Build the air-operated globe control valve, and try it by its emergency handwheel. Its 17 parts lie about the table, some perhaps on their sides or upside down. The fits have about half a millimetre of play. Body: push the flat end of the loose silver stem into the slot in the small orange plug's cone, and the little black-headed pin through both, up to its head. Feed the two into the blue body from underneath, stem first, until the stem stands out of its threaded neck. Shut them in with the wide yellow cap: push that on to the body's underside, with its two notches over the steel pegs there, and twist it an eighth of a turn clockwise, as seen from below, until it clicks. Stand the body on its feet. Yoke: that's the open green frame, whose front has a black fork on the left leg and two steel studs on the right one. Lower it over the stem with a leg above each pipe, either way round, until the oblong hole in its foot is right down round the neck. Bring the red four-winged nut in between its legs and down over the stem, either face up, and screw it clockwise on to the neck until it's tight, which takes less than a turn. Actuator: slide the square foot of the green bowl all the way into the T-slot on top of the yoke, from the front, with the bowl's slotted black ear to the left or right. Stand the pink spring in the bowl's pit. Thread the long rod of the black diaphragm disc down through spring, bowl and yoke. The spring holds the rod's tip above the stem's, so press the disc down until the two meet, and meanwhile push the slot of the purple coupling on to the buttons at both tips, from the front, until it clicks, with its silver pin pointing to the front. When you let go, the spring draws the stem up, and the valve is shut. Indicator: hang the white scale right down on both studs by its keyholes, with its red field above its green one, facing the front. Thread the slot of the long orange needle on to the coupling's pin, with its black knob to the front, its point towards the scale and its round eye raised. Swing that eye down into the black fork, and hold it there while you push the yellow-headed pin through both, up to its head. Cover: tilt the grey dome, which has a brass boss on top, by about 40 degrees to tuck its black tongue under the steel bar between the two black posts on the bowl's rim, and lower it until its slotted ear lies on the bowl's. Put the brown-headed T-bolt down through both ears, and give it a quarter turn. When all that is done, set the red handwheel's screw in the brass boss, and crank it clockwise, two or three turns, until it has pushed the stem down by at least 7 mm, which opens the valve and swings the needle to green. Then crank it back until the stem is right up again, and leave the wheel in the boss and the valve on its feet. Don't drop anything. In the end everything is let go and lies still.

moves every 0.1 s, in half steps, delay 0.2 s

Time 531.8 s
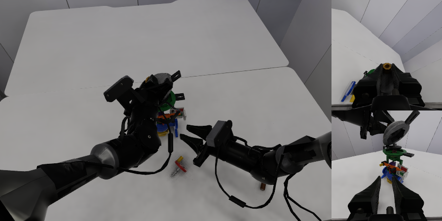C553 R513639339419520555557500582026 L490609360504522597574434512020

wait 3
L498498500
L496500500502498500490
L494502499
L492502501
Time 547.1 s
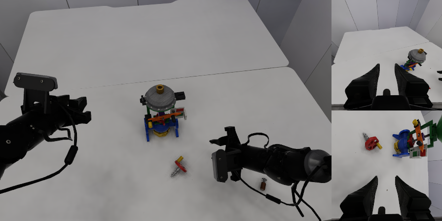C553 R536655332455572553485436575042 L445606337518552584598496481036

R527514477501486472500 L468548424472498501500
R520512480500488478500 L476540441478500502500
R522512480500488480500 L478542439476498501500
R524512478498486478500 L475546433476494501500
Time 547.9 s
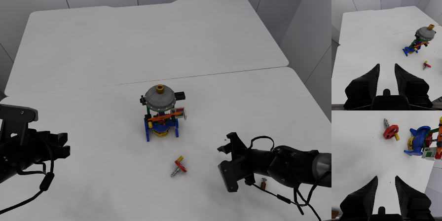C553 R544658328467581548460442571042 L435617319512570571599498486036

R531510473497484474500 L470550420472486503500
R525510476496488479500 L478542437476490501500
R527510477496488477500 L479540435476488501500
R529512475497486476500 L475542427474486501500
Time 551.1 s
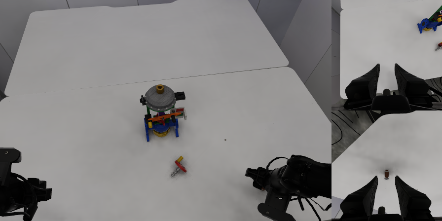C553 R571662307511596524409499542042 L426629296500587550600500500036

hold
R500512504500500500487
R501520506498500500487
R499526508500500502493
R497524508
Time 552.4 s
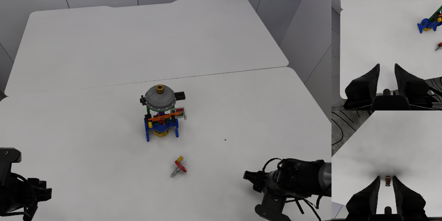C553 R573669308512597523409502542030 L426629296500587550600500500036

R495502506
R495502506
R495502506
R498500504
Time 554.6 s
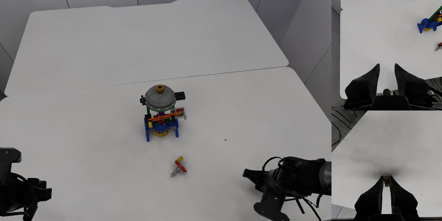C553 R570666310508597524410497544013 L426629296500587550600500500036

R449482511503510524490
R444480520507512527490
R431476529509516533490
R445480524509512527490
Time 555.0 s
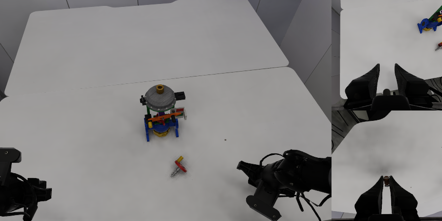C553 R563662310499597524415486550013 L426629296500587550600500500036

R443476528509516529490
R436474534509518531490
R427466543512524537490
R427462549514528540490
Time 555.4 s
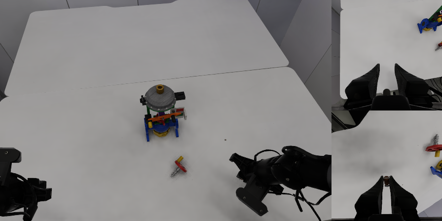C553 R553659314486595529423471556013 L426629296500587550600500500036

R432458553514530540490
R436456554512532539490
R440452554512532539490
R442450554510532539490
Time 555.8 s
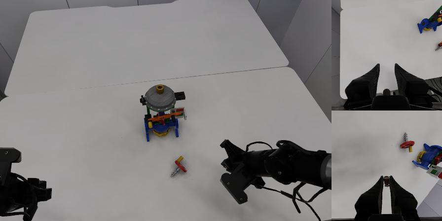C553 R542654321472588538439453564013 L426629296500587550600500500036

R444448554510532539490
R444446554510530539490
R444446551510530541490
R445444549508528543490
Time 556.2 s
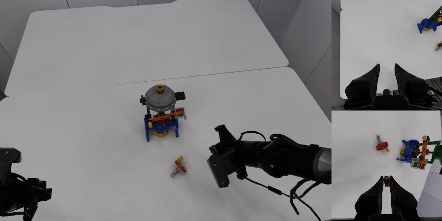C553 R532646330462579549465439571013 L426629296500587550600500500036

R447440547508528543490
R447438547505528545490
R449436545505526547490
R451434543505524547490
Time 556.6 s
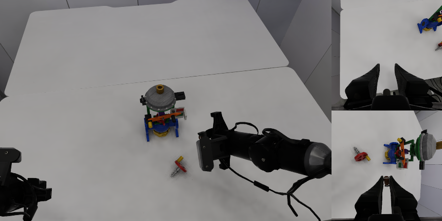C553 R523639337454568557490432573013 L426629296500587550600500500036

R452432539505522547490
R452432537505520547490
R456430536503520547490
R460430538503520549490
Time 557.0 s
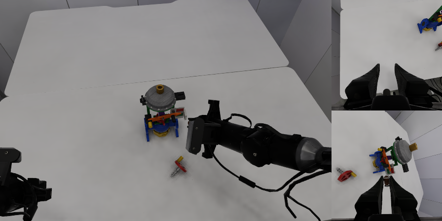C553 R516631342448557564514432572012 L426629296500587550600500500036

R464430538503522549490
R468430537503522549490
R476432538503524547490
R484432541501526546490
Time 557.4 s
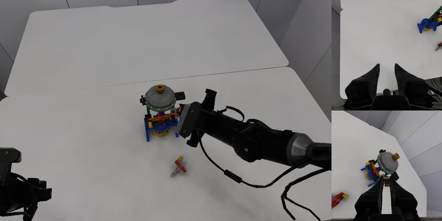C553 R509622348443542571541440569012 L426629296500587550600500500036

R492436541501528544490
R498440542501530544490
R502446540500532542490
R506452539500534542490
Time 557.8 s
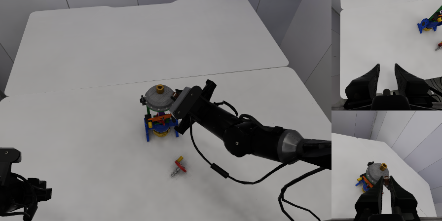C553 R506614354445531578560451563012 L426629296500587550600500500036

R512460537498534540490
R517468534496534536490
R517480530494536534490
R517490526492536533490
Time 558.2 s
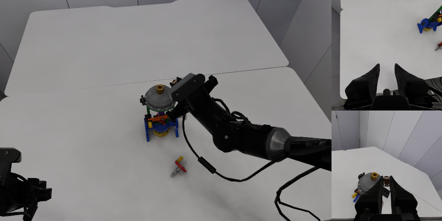C553 R507609360456522587582470549012 L426629296500587550600500500036

R518506520489536529490
R519514514487534525490
R515510510492526517490
R514508505495520514490
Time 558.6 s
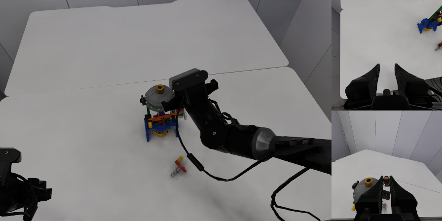C553 R508611363468522592593487535012 L426629296500587550600500500036

R512504503497516510490
R510504503495516508490
R508504503495514508490
R508506503495514506490
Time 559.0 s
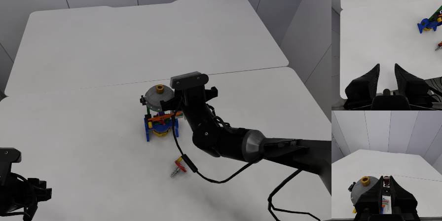C553 R510614363477525594597495525012 L426629296500587550600500500036

R508506501497514506490
R508500503500510504490
R506492503502506502490
R504488502
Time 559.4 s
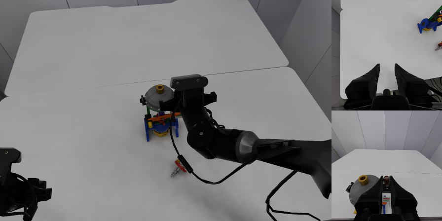C553 R511617363482529594598500518012 L426629296500587550600500500036

R504486502
R504486504
R504486504
R502488502
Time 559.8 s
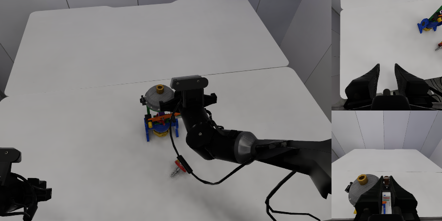C553 R511618363484529594599501517012 L426629296500587550600500500036

R502492502
R502494500
R500496500
hold
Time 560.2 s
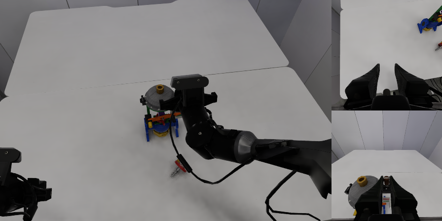C553 R511617363484528595599501516012 L426629296500587550600500500036

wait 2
R500504500500496504490
R500508500499494508490
R500512500499492508490
R500514500497494506490
R500512498
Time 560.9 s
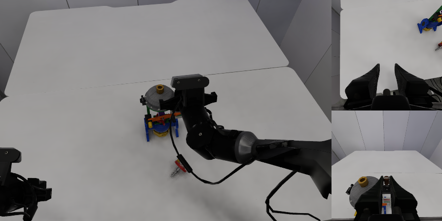C553 R511616363483527595598502517012 L426629296500587550600500500036

R500510498
R502512498
R502512498
R502508500
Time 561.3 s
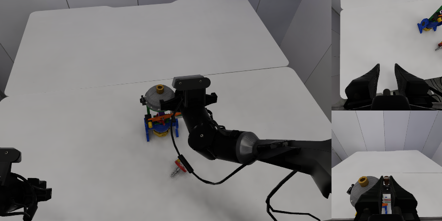C553 R511617363481526595598504519012 L426629296500587550600500500036

R500504500
hold
hold
hold
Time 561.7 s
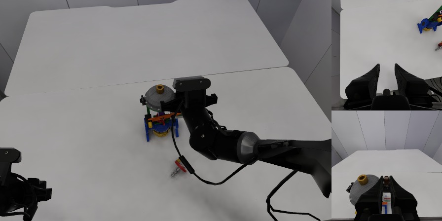C553 R511618363480528594598504520012 L426629296500587550600500500036

R500502500
R500504498
R500506498
R500508500
R500508500
R500508500
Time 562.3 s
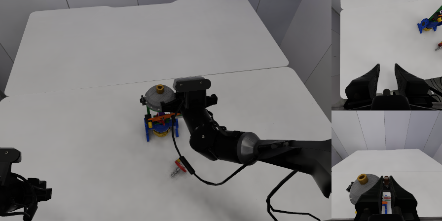C553 R511618363480528594598505520012 L426629296500587550600500500036

R500510500
R500512500
R500512500
R500514500
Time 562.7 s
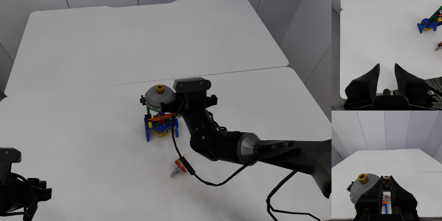C553 R511619363479527594598506520012 L426629296500587550600500500036

R500512500
R502512502
R502512502
R502512500
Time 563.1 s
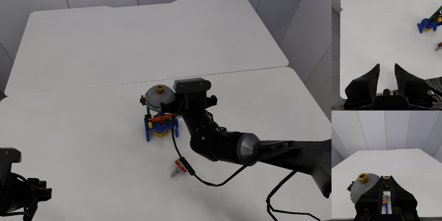C553 R511619363479527594598506520012 L426629296500587550600500500036

R502512500
R502512502
R502510500
R500508500
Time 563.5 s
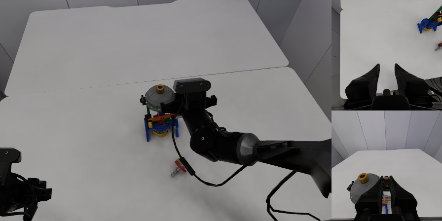C553 R511619363479527594598505520012 L426629296500587550600500500036

R498506498
R498506498
R500504500
R500504500
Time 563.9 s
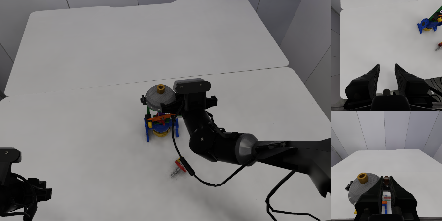C553 R511620363480527594598505519012 L426629296500587550600500500036

R500504500
R500504500
R500504500
R500504500
hold
R498504498
R498504498
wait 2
R502502500502500500490
R504500500
R506500501
R506498501502498502490
R504498502502490502490
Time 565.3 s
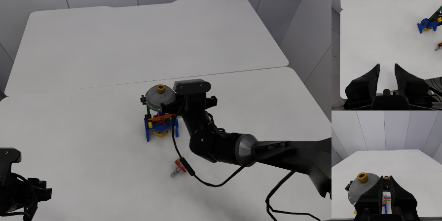C553 R511620363480526594598505520012 L426629296500587550600500500036

R502498504500484502490
R500498502500486500490
R500498502498490500490
R500500498498498500490
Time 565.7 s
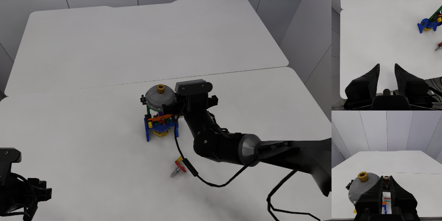C553 R511620363475525594597505524012 L426629296500587550600500500036

R500502496498504502490
R501502494498510502490
R503500494498514502490
R504500496498518500490
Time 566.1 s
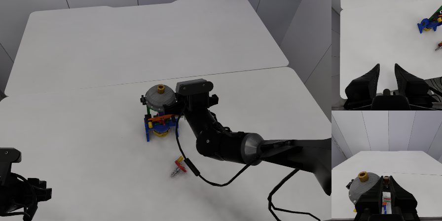C553 R511620363475525594597505525012 L426629296500587550600500500036

R506502499498518500490
R508502501498516500490
R506498503498514502490
R503484506502510502490
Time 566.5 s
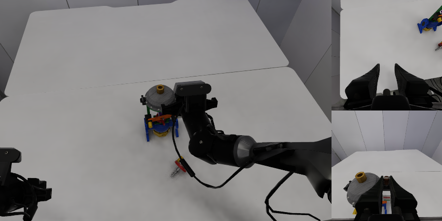C553 R512621363482526595598505517012 L426629296500587550600500500036

R501476508506508503490
R499476508506504503490
R497474508506502503490
R495474506506496505490
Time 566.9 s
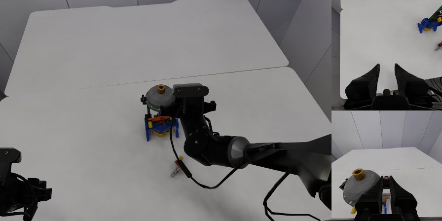C553 R512623363486528595599504513012 L426629296500587550600500500036

R494476503506492505490
R494478501506490505490
R496480500504490504490
R498480500504492504490
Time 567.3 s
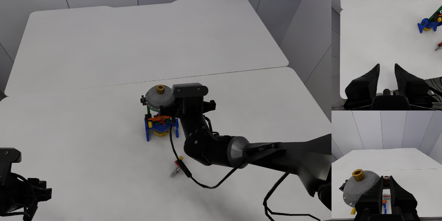C553 R512623363485527595599504514012 L426629296500587550600500500036

R500482500502492504490
R500480500502494504490
R498480500
R498480502
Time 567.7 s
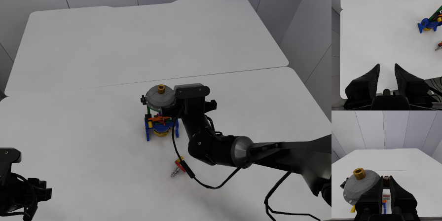C553 R512623363482527594598504518012 L426629296500587550600500500036

R498480502
R498480502
R500482500
R500484502
